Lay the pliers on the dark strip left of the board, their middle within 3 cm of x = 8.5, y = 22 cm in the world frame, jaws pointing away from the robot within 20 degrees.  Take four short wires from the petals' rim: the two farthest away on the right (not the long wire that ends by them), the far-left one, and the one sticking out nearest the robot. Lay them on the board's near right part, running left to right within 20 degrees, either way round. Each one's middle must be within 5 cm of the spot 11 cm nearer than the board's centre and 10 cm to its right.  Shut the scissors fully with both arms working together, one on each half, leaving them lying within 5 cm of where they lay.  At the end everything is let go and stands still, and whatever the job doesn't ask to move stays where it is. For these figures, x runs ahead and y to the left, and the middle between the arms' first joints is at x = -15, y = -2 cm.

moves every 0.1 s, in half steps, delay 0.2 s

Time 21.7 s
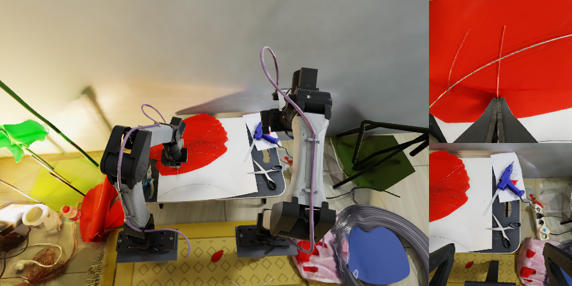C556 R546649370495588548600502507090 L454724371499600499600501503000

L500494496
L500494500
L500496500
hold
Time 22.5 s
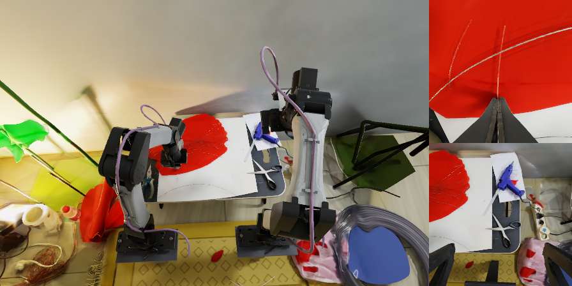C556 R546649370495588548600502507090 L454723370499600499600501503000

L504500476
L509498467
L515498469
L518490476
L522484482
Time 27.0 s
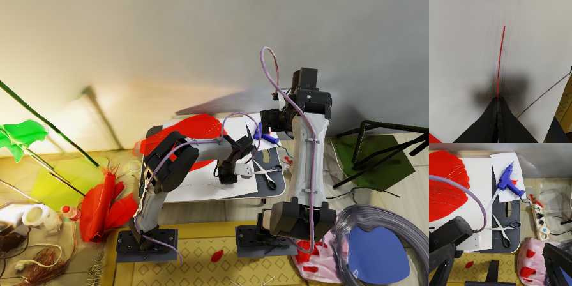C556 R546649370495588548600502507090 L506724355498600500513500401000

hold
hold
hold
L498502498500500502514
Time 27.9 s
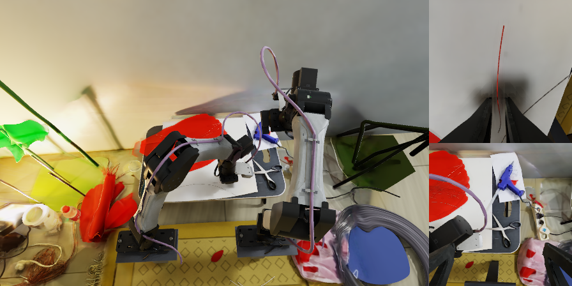C556 R546649370495588548600502507090 L506724355498600500513500401013

L489480507
L481462514500502500500
L459452532500504500500
L442446547500506500500
L430440558502508498500
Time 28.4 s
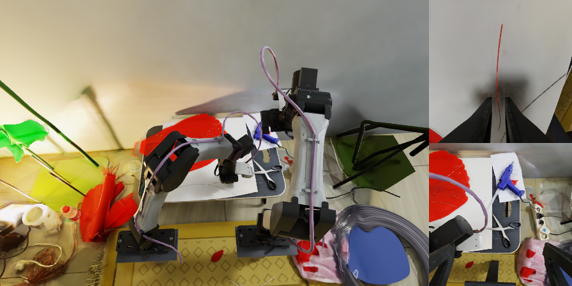C556 R546649370495588548600502507090 L504722357496600498511499401013

L452444544504510496500
L452450542504512496500
L446458543502514496500
L435460552502514496500
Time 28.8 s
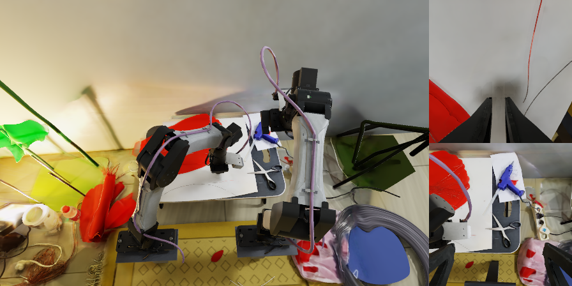C556 R546649370495588548600502507090 L496718364496600498510499401013

L446462543502510496500
L448462543505512494500
L446464545504514496500
L437464553504514496500
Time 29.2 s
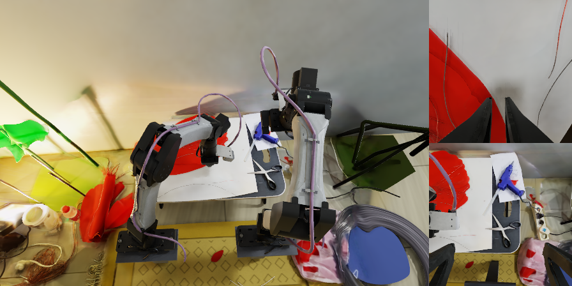C556 R546649370495588548600502507090 L486716372496600498506498400013

L448466543504510496500
L446474541502512496500
L442482541500514498500
L435484550500514498500
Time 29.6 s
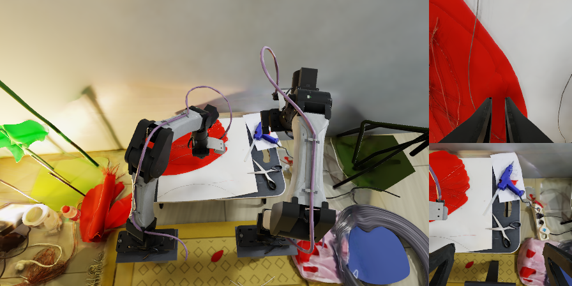C556 R546649370495588548600502507090 L477713380497600500502500400013

L446492539500510498500
L445502535496510500500
L443504533496514500500
L436502546496514500500
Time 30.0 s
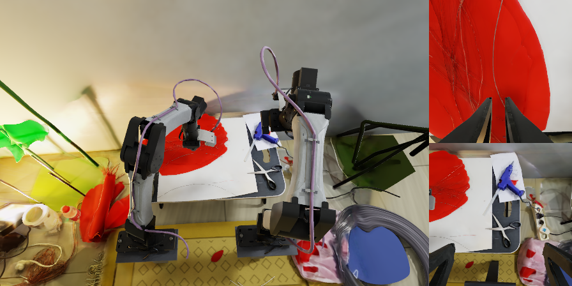C556 R546649370495588548600502507090 L469711388498600501498501400013

L445500535498510500500
L443502535496510500500
L443506535496512500500
L434510544496514500500
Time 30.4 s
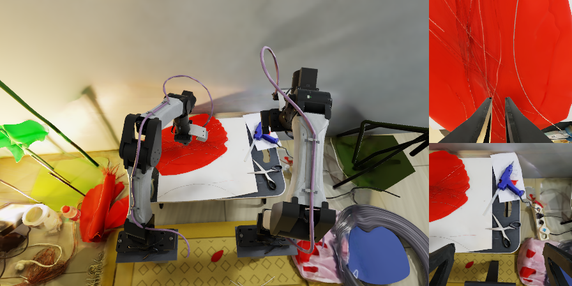C556 R546649370495588548600502507090 L460711395498600501495501400013

L445508531496510500500
L443512527496510500500
L449512526494512499500
L451514530496512500500
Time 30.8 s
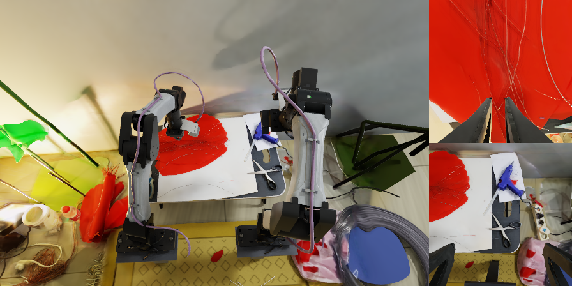C556 R546649370495588548600502507090 L452713402498600501492501400013

L451514526496508500500
L459512514494506499500
L469512509496506500500
L475514506496506500500
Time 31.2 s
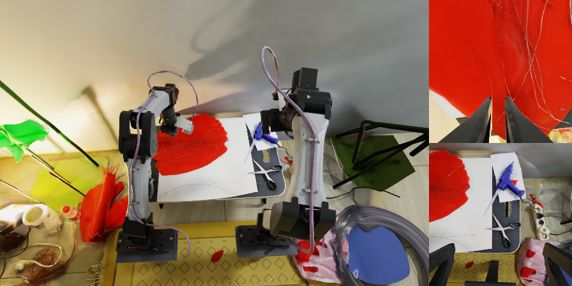C556 R546649370495588548600502507090 L445715409498600501487501401013

L480516502496506500500
L480516504496504500500
L480516504
L480514504498502498500
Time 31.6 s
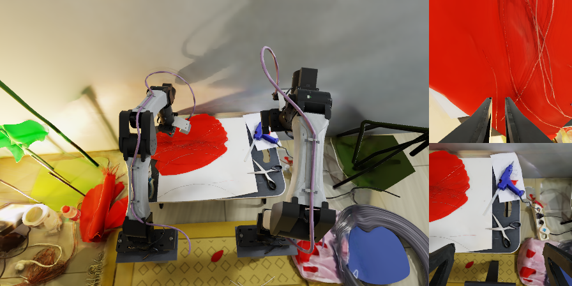C556 R546649370495588548600502507090 L443717410498600501484500401013

L480514504498502498500
L482510504
L488508505
L492504503
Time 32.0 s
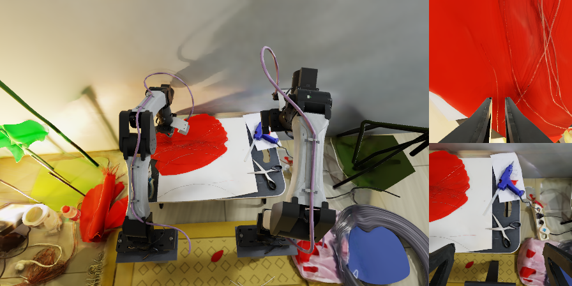C556 R546649370495588548600502507090 L441719410498600500483499401013

L492502503
L492502503
L492504501
L494504499
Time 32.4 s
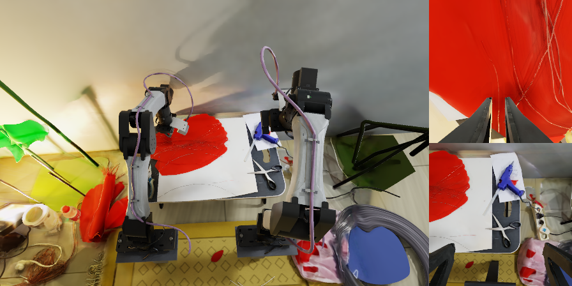C556 R546649370495588548600502507090 L441719411498600500483500401013

L498504500
hold
L504502500
hold
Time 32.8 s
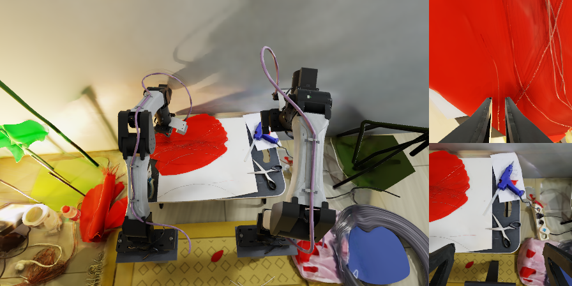C556 R546649370495588548600502507090 L440719411498600500483499401013

hold
hold
hold
hold
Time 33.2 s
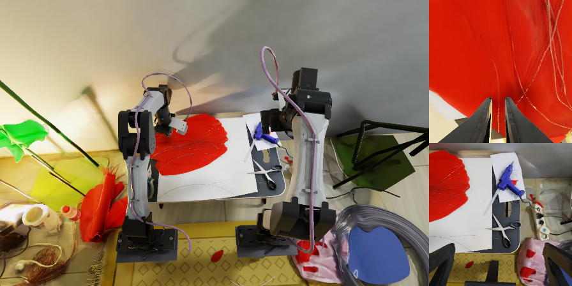C556 R546649370495588548600502507090 L440719411499600500483499401013

L500504498
L500508498
L500512498
L499516494
L499518492
L499520490
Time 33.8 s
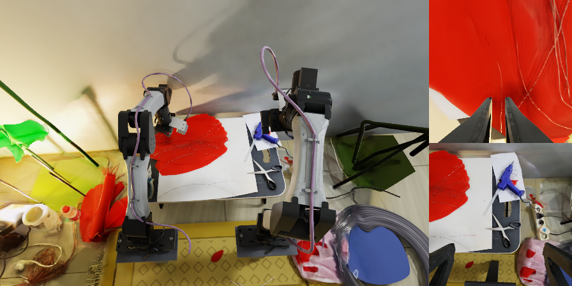C556 R546649370495588548600502507090 L440720412499600501483501401013

L499520490
L499520490
L499520488
L499520490
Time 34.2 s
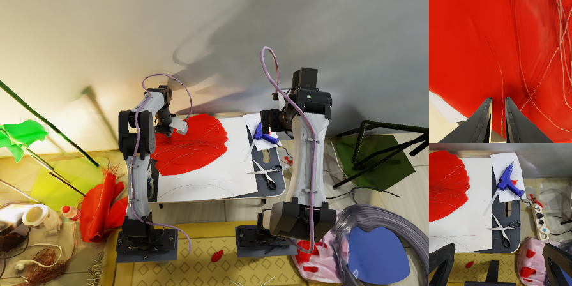C556 R546649370495588548600502507090 L440721412499600501483501401013

L499520490
L499520490
L499518490
L499518488
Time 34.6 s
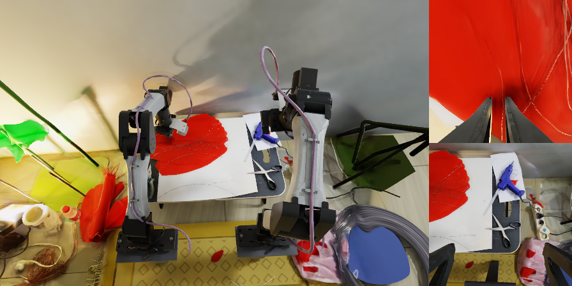C556 R546649370495588548600502507090 L440723412499600501483501401013

L499516490
L499516488
L499518488
L499518488
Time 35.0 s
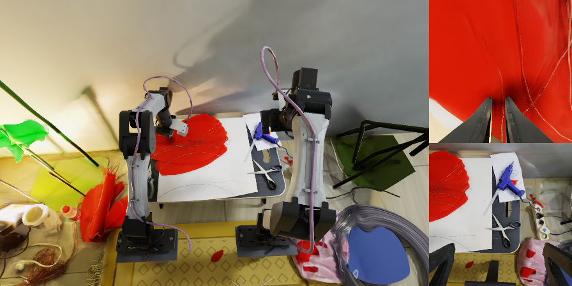C556 R546649370495588548600502507090 L440723412499600502483501401013

L500500500500500500500
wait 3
L500500500500500500487
L500500500500500500487
hold
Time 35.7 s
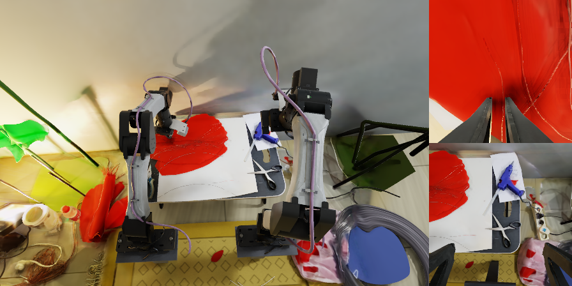C556 R546649370495588548600502507090 L440723412499600501483501401003

hold
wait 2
L500486500
L500474500
L515454489
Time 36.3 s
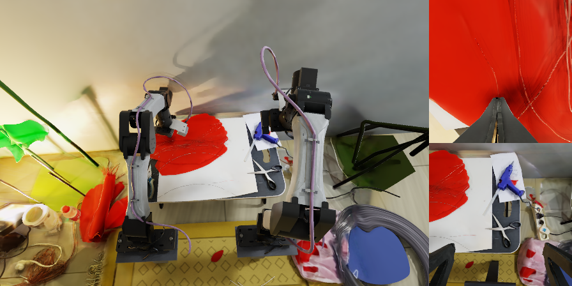C556 R546649370495588548600502507090 L440723412499600502483502401000

L530440475
L527446472
L522448480
L513454485
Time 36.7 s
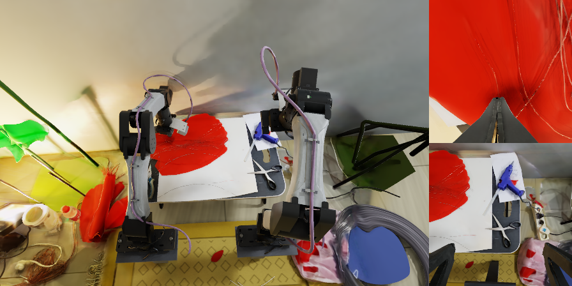C556 R546649370495588548600502507090 L442721411499600500482500402000

L505462488
L505466488
L505468490
L505480494
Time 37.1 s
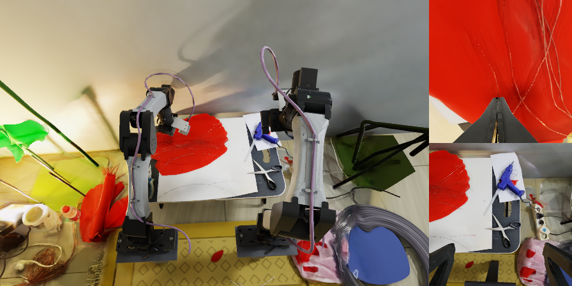C556 R546649370495588548600502507090 L443718410499600501483501402000

L502494496
L500506496
L498508498
L498506500
